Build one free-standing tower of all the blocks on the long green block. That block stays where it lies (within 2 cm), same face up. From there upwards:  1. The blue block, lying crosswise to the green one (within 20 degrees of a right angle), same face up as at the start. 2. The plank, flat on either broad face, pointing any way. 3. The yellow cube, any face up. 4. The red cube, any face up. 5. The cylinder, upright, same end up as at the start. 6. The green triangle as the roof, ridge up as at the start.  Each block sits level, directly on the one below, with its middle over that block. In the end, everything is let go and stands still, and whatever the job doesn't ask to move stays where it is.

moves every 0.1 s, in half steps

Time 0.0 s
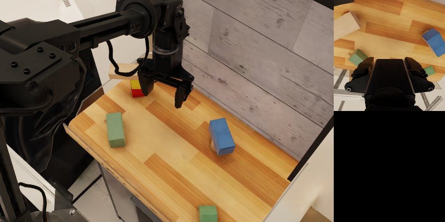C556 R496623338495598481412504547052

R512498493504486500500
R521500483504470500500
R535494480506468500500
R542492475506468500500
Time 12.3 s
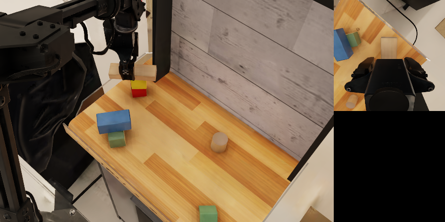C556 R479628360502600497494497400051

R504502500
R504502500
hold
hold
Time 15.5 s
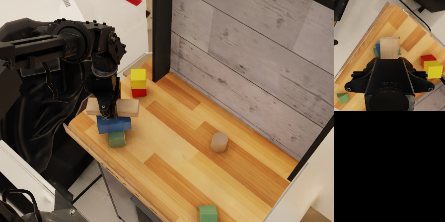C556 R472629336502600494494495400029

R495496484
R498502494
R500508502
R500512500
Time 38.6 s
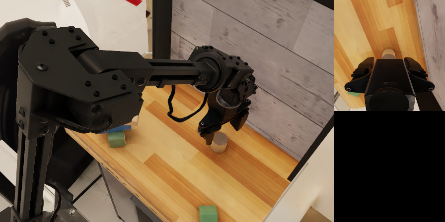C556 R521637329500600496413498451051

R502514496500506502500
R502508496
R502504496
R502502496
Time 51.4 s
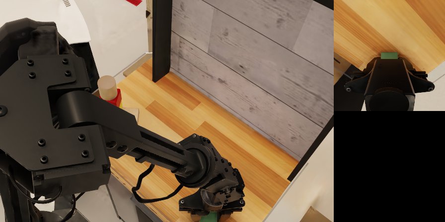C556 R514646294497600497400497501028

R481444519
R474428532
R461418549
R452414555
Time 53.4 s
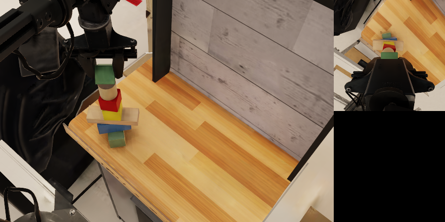C556 R474603335498600498400498501029

R496516498
R496514498
R496514500498500500490
R496514500
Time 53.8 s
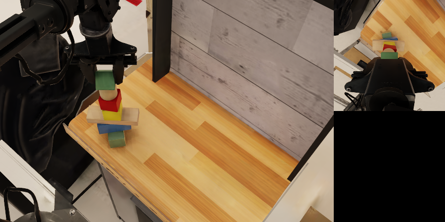C556 R474606334498600497400498501029

R498512500
R498506500
hold
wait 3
R498500500502498502490
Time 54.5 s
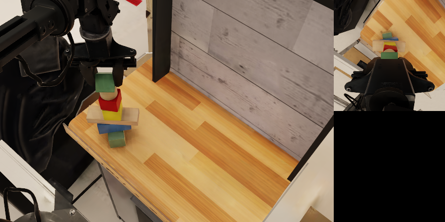C556 R474607334498600497400498501029

R498502502
R498506500
R498508500
R500500500
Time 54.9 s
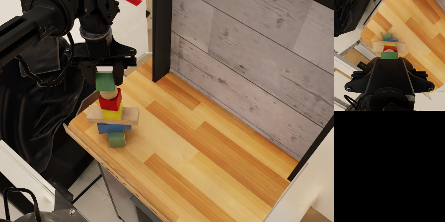C556 R474607335498600498400498501029

R500500500
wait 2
R500502498500500500514
R500502498500500500511
R498502498500500500509
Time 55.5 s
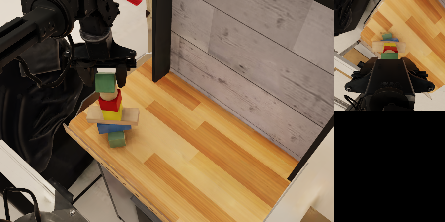C556 R474607335498600498400498501038

hold
hold
hold
R502480502502500500514
R502460506504500498514
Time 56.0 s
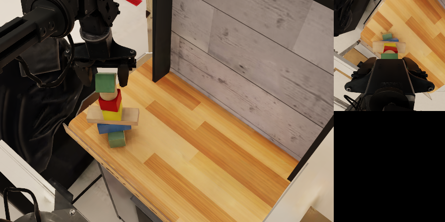C556 R474607335498600498400498501044

R502454498502500500508
R501454492
R497466480
R494480470
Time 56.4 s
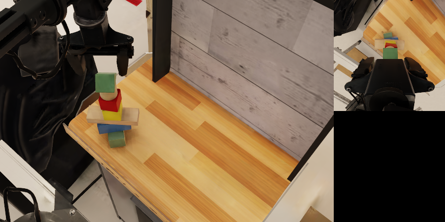C556 R473600334498600499400498501051

R492488468498500500500
R494492472
R496492478
R496492478
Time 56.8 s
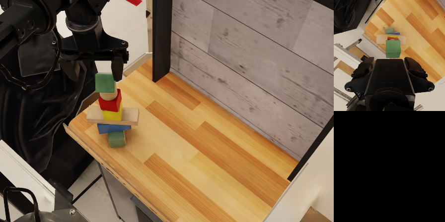C556 R472599331498600500400498500051

R498492478
R496492478
R496492478496502500500
R501494484
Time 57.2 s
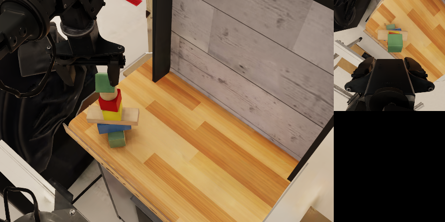C556 R471598328498600499400498501051

R501496490
R501496492
R501496492
R501496492
R501498492
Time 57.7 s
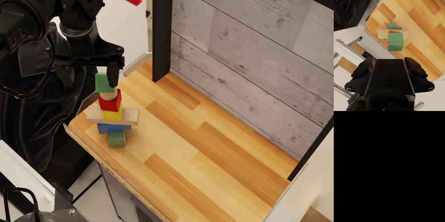C556 R471598327497600498400497501051

R502496494
R502498496
hold
hold
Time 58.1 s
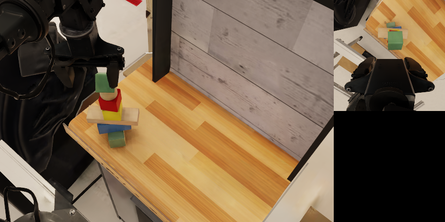C556 R471597327497600498400497501051

hold
hold
hold
hold
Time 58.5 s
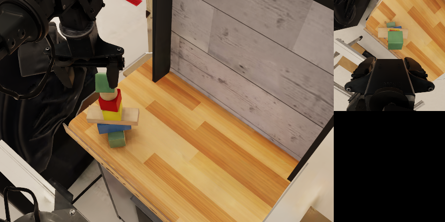C556 R471597326497600498400497501051

hold
hold
hold
hold
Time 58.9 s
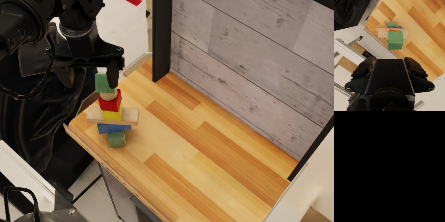C556 R471597326497600498400497501051

hold
hold
hold
hold
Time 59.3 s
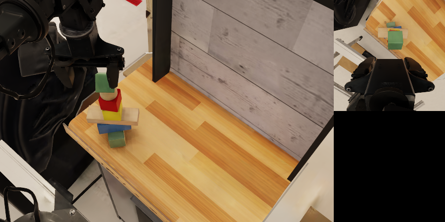C556 R471597326497600498400497501051

done
